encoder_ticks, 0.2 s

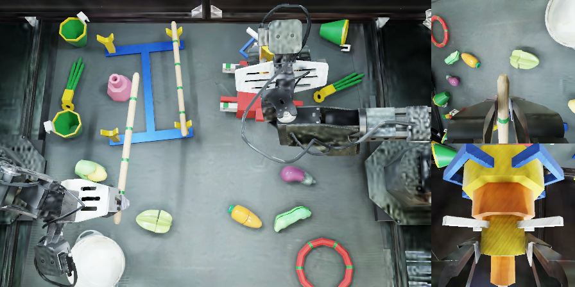R joints -4 -2 18 -62 80 99, 210 -131 257, 88 -2 -47, -3 100 -9, 48. L joints -20 -23 34 10 52 69, -76 147 206, -3 -48 -88, 5 88 -48, 9. Camera -151 -21 908, 26 0 -97, 0 -100 0
1999,2026,2255,1337,2953,3171,48,1825,1782,2434,2163,2644,2829,9

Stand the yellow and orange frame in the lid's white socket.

1990,2042,2246,1349,2959,3219,4,1825,1782,2434,2163,2644,2829,0
